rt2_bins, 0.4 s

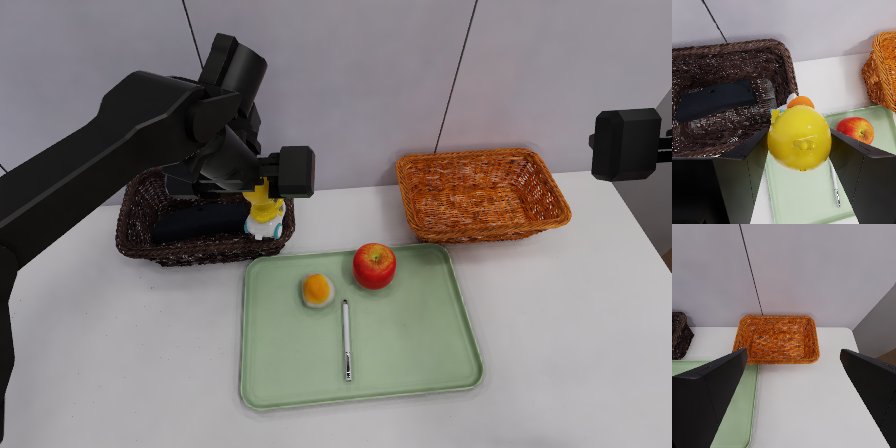R 354 -332 365, 76 0 -64, -1 -100 0, 85. L 454 95 222, 41 -17 -89, -18 -98 10, 45. Camera 54 25 667, 59 -6 -80, -11 -99 0

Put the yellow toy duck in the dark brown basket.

0 128 128 128 128 128 128 3 178 141 106 125 127 156 143
